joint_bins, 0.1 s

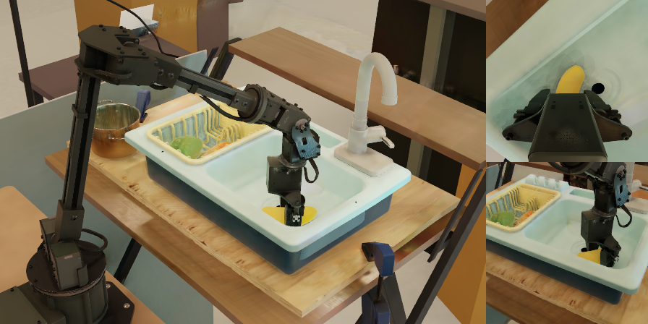R joints -15 14 17 1 59 -161, 316 -85 46, 0 0 -100, 57 82 1, 45. Camera -275 -656 665, 55 63 -54, 76 -65 1

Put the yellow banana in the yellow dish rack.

128 128 128 128 128 128 4
